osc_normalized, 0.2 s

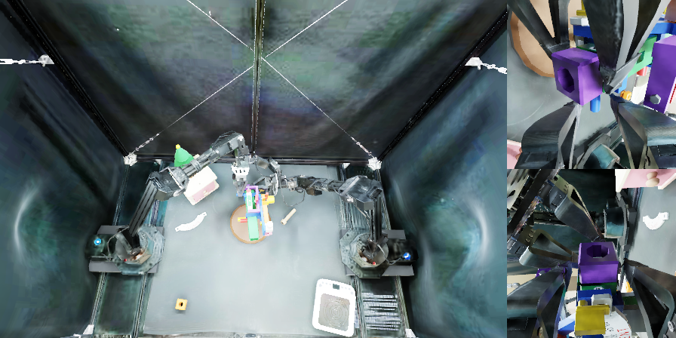R 216 14 171, -16 99 1, -3 1 -100, 52. L 200 56 179, -70 -7 -71, -70 -12 70, 27. Camera -217 19 1256, 44 -1 -90, 1 -100 2

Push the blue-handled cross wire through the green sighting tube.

[0.013, -0.074, -0.004, 0.000, 0.000, 0.000, -0.66, 0.049, 0.005, 0.056, 0.000, 0.000, 0.000, 0.13]
